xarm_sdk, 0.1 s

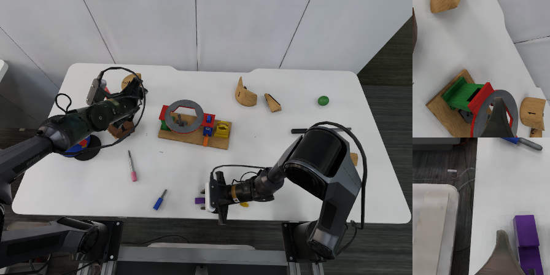R 111 -6 30, -3 70 -72, 100 3 -1, 46. L 385 203 229, 73 -21 -65, 48 -51 71, 56. Camera -12 3 765, 44 -2 -90, 0 -100 2
right.set_servo_cartesian([111.0, -5.8, 30.3, -179.2, -44.1, 91.1])
right.set_gripper_position(396)
left.set_servo_cartesian([384.6, 203.2, 229.2, 132.4, -15.9, 59.9])
left.set_gripper_position(481)

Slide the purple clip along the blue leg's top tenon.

right.set_servo_cartesian([111.8, 7.3, 25.4, -180.2, -45.0, 92.4])
right.set_gripper_position(402)
left.set_servo_cartesian([384.5, 203.4, 229.1, 132.5, -15.9, 59.9])
left.set_gripper_position(478)
